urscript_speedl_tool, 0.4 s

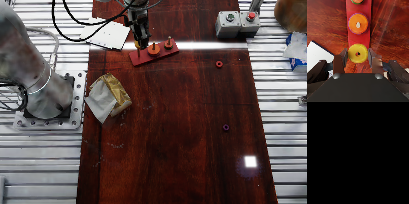R -48 751 530, 1 100 1, 35 0 -94, 40. Camera 847, 0 93 38, 100 0 0

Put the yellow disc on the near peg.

speedl(in_tool([-0.011, 0.000, 0.002, 0.00, 0.00, 0.00]), a=5)
rq_move(255)
